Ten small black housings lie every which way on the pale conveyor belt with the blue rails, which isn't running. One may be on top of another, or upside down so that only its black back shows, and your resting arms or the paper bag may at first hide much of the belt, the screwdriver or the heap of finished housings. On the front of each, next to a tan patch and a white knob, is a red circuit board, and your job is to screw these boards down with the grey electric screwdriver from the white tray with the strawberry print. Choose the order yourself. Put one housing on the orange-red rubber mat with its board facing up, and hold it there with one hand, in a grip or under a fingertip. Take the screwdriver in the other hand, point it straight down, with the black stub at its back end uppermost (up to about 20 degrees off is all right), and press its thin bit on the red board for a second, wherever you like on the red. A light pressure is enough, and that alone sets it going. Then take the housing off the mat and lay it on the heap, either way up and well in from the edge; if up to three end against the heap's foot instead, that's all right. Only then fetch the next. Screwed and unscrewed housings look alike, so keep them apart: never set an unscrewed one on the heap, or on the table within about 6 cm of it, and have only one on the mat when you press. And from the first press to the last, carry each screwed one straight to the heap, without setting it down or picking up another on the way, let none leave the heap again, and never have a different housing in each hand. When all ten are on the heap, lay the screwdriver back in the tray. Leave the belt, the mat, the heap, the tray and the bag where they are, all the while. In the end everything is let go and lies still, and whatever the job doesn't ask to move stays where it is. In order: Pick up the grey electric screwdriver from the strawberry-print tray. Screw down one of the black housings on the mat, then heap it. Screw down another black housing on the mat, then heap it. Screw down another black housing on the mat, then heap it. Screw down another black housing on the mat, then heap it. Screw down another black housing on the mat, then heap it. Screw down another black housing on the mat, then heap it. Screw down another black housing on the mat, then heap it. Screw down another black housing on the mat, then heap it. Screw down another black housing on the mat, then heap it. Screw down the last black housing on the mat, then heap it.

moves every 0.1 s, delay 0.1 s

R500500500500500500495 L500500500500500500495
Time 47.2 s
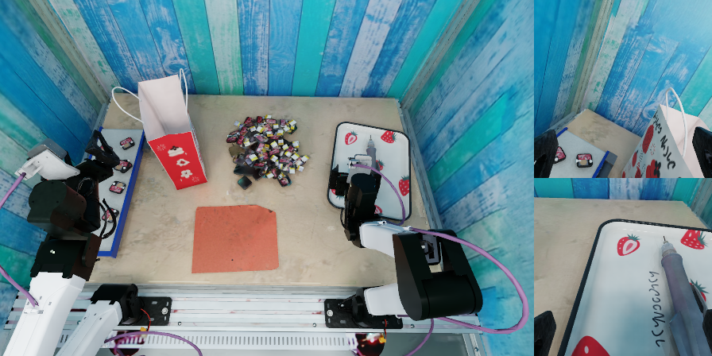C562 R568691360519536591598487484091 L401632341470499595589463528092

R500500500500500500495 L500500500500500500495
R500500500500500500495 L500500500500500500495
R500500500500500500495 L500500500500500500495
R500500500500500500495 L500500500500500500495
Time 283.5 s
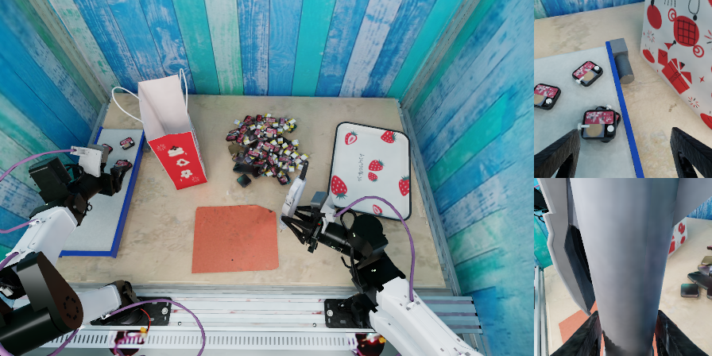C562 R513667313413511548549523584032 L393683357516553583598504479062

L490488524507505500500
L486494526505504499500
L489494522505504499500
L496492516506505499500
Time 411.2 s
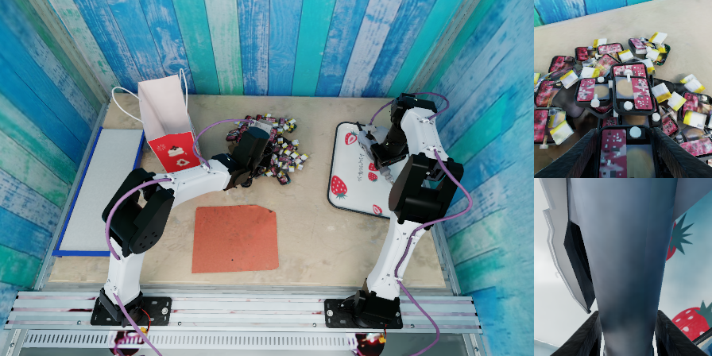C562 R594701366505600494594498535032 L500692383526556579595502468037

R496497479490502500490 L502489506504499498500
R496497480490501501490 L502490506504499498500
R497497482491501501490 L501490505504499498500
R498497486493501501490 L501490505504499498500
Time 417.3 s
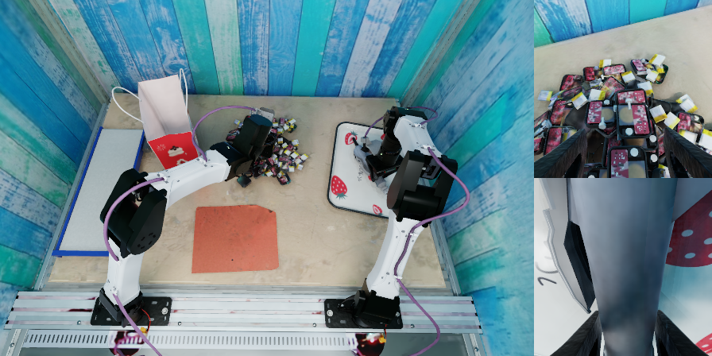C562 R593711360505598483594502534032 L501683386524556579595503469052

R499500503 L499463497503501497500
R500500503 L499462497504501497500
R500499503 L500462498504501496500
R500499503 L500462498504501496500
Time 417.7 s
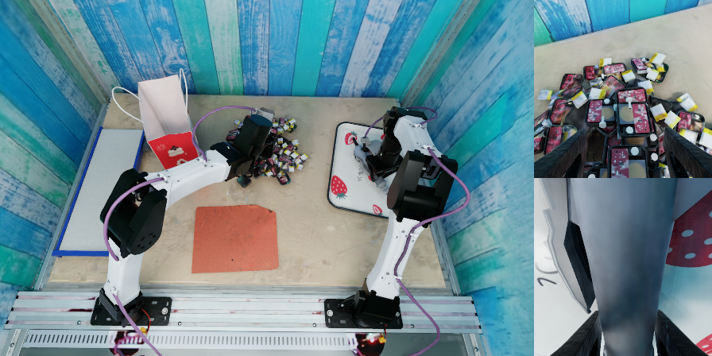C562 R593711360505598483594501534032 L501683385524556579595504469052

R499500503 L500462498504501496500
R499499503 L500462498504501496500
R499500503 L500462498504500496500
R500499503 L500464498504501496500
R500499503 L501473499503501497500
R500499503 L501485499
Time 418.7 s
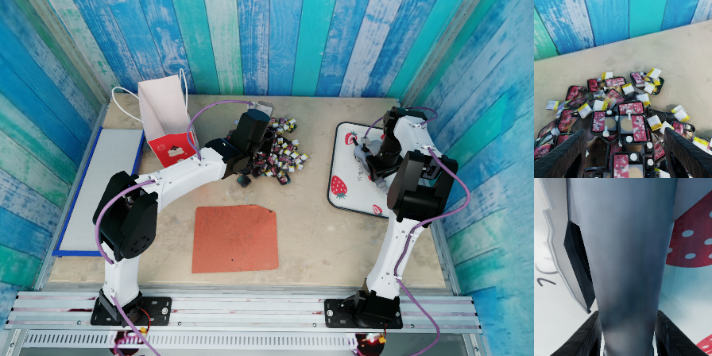C562 R593711360505598483594501534032 L501676385525553581595502469052

R500499503 L501492499
R500499503 L501492499
R500499503 L501492499
R499499503 L501491500
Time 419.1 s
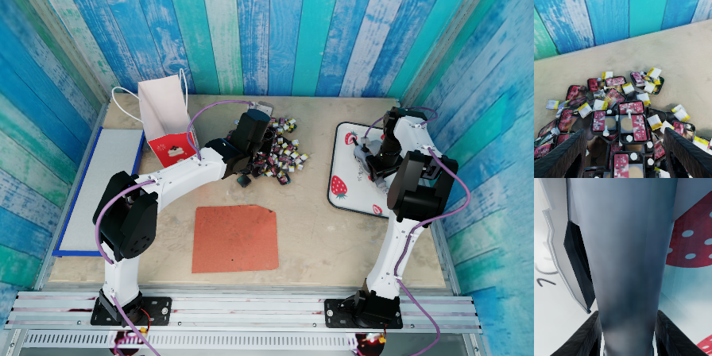C562 R593711360505598483594501534032 L501676385525553581595502469052

R499499503 L501492500
R499499503 L501493499
R500499503 L501495499
R500499503 L501496499
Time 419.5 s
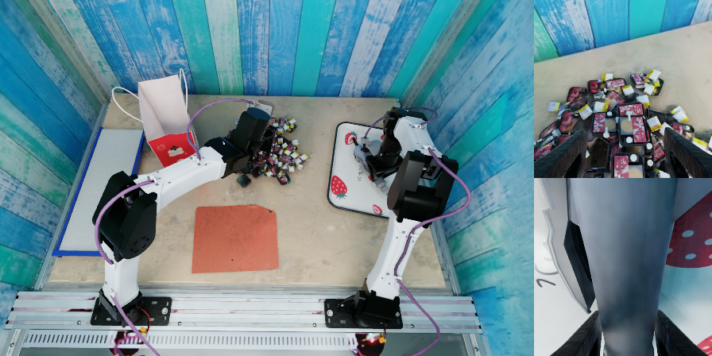C562 R593711360505599484594501534032 L501675385525553581595502469052

R500499503 L501496499
R500499503502500500539 L501496499
R499499503502500500539 L501496499
R500498503501500500531 L501496500
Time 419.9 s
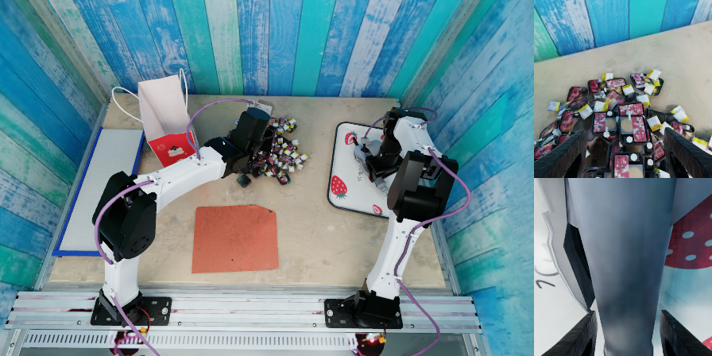C562 R593712361505599484594501534053 L501674385525553581595502469052

R500496502 L502497500
R500496502 L502498500
R500496502 L501498500
R500495502
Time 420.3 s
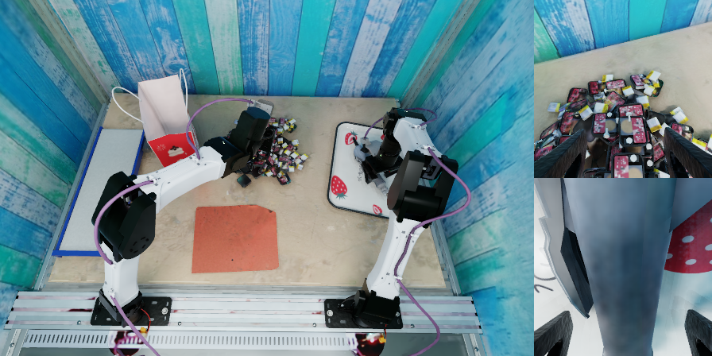C562 R593712361505599484594501534069 L501674385525553581595502469052

R500482501 L497504486496502500500
R500467501500500499500 L494510472493505501500
R500465501 L493512469493505502500
R498456499502500500500 L489515463491505502500
R497453494502499502500 L487517460490505503500
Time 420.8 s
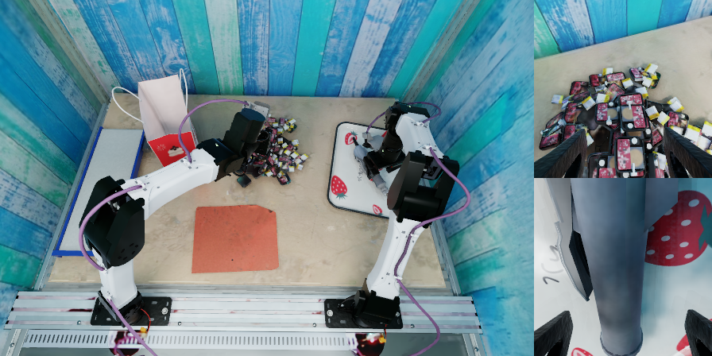C562 R594707363506599487594499534069 L498672380527555579594501466052

R496449494504499504500 L487520456489505504500
R497447492507499505500 L486517453490505504500
R496449487509499505500 L486515452490505503500
R499455483509499505500 L485517453490505504500
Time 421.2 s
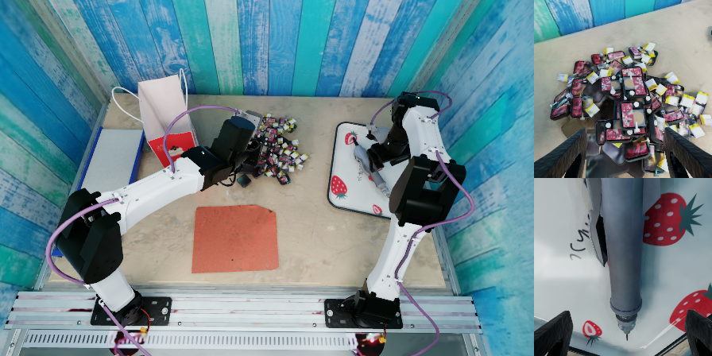C562 R592696363503600494594499534069 L492671369529560575593502463052

R500464482506500504500 L485514459491504503500
R500474486504499504500 L487513465492503503500
R498483488502499503500 L489514470493502503500
R498487488500499503500 L491515474493502503500
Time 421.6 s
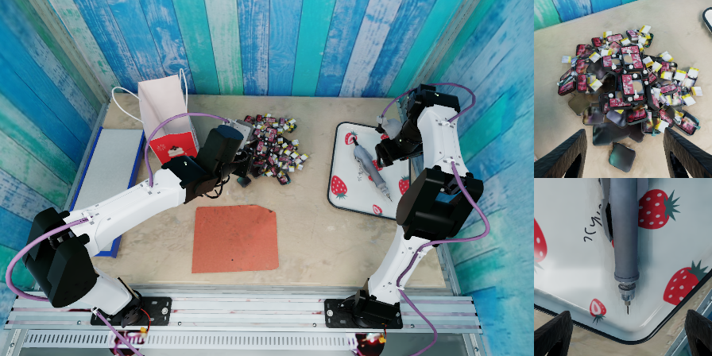C562 R593685360501600503594498534069 L487668359530562572592501460052

R499487489 L493518477494501502500
R499487492 L494518480494501502500
R499489492 L496517482494501502500
R499490493 L497515485495500502500
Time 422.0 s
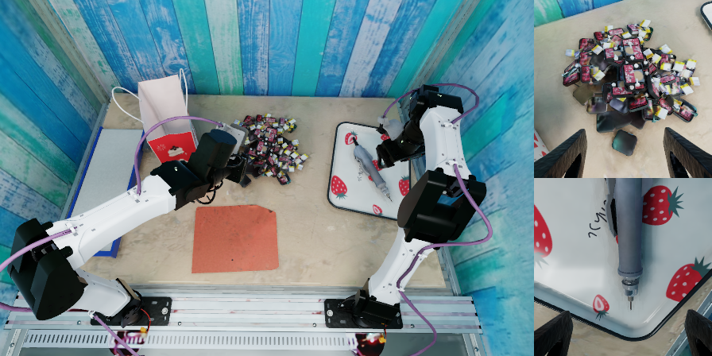C562 R593684359499600503594500534069 L484667355530563571591502460052

R499490493 L497514485495500502500
R500490493 L496515485495500502500
R500490493 L495516486496500502500
R500490493 L497518488496500502500
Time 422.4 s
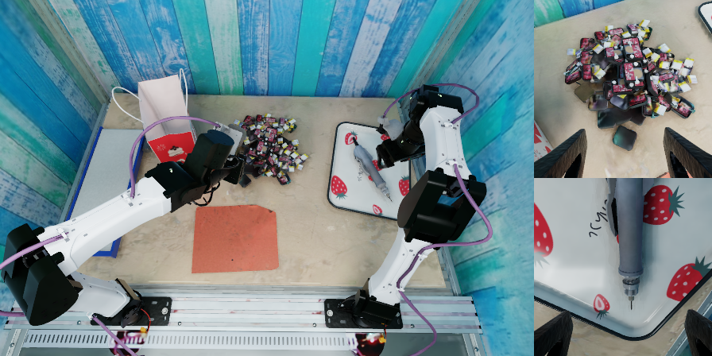C562 R592683359499600503594500534069 L483665353531563571591501459052

R500490493 L499519490495500502500
R500490493 L500519491495500502500
R500490494 L501519492495500502500
R500490494 L501519492496500502500
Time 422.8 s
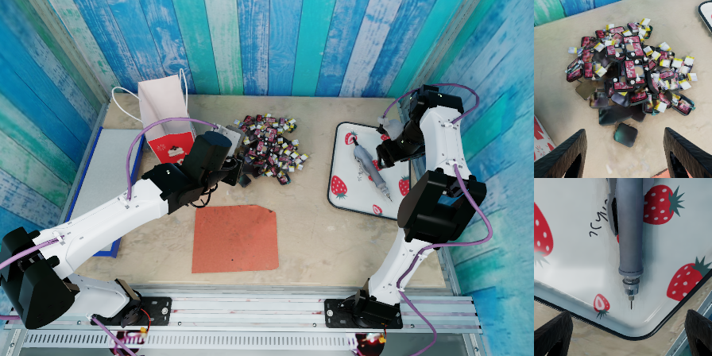C562 R592683359499600503594500534069 L482665352531563571591502459052

R500490494 L501518492496500502500
R500490494 L501518492496500502500
R500490494 L501518492496500502500
R500490494 L501519493496500502500
R500490494 L501518493496500502500
R500490494 L501516494496500501500
R500491495 L500513495497499501500
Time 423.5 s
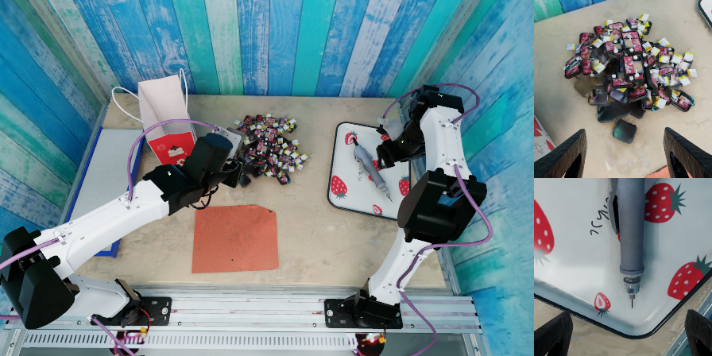C562 R592683358499600502594500534069 L482666352530564570591502459052

R500492498 L500513495497499501500
R500495500 L500514495497500501500
R500497502 L500514496497500501500
R500497502 L500513496497500501500
